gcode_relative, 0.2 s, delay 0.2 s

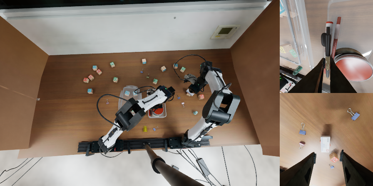R 348 -358 90, 1 -1 -100, 66 -75 1, 54. L 246 -49 47, 0 27 -96, 2 -96 -27, 11. Camera 15 41 918, 36 -2 -93, -5 -100 0

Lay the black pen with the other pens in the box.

T1 G91 G1 X-0.1 Y-0.9 Z0.4 A0.0 B0.0 C0.0 S55.0
T2 G91 G1 X0.2 Y0.4 Z-0.4 A0.0 B0.0 C0.0 S0.0
